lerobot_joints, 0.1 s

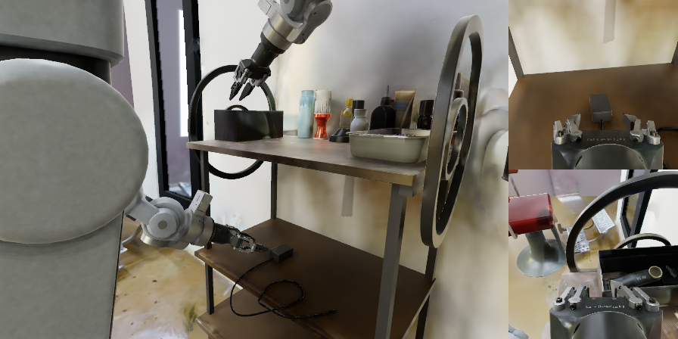R joints -147 -81 89 85 87 -11 -22, 440 233 128, -4 76 -65, 100 4 -1, 32. L joints 79 -77 -5 -64 -16 -14 -13, 447 141 -284, 88 -12 -46, -14 -99 0, 67. Camera -17 -376 83, 64 74 -21, 76 -65 0
{"right_j1.pos": -146.6, "right_j2.pos": -80.6, "right_j3.pos": 89.2, "right_j4.pos": 85.1, "right_j5.pos": 87.3, "right_j6.pos": -11.1, "right_j7.pos": -22.3, "right_grip.pos": 32, "left_j1.pos": 78.8, "left_j2.pos": -77.3, "left_j3.pos": -4.5, "left_j4.pos": -64.2, "left_j5.pos": -16.5, "left_j6.pos": -13.9, "left_j7.pos": -12.9, "left_grip.pos": 66}

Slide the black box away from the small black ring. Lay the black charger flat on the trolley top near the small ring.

{"right_j1.pos": -148.4, "right_j2.pos": -81.2, "right_j3.pos": 91.0, "right_j4.pos": 83.2, "right_j5.pos": 85.2, "right_j6.pos": -12.0, "right_j7.pos": -23.4, "right_grip.pos": 32, "left_j1.pos": 77.1, "left_j2.pos": -77.2, "left_j3.pos": -2.2, "left_j4.pos": -62.2, "left_j5.pos": -17.7, "left_j6.pos": -14.7, "left_j7.pos": -14.8, "left_grip.pos": 66}
